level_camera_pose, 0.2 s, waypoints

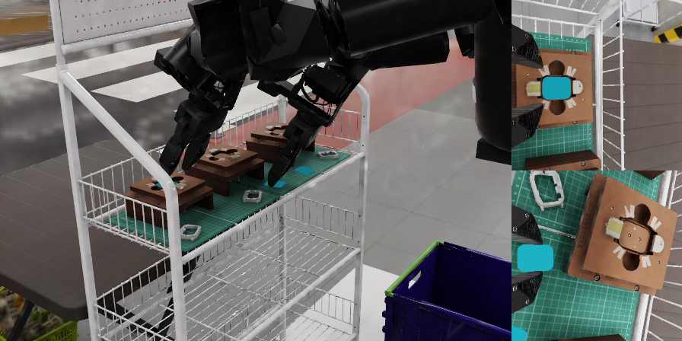R 42 575 1363, -41 90 18, 40 -1 92, 33. L -154 488 1206, -38 88 28, 61 1 80, 43. Camera 624, 0 38 93, 100 0 0
R511644591459590518540499592033 L462622551462588528561501580043

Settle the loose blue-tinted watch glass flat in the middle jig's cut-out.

R511643591459589518540500591028 L461622552462588529561500579044
